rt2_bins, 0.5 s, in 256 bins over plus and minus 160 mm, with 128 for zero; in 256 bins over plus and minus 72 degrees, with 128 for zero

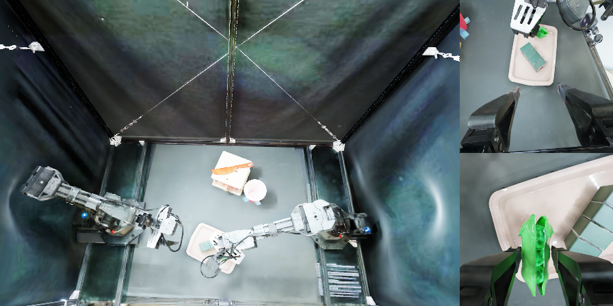R -117 -8 56, -8 0 -100, 62 79 -5, 32. L -71 183 188, -16 -64 -75, -97 23 1, 55. Camera -222 11 1227, 44 -2 -90, 2 -100 3

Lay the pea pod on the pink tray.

0 129 128 103 128 128 128 177 128 128 128 128 128 128 30
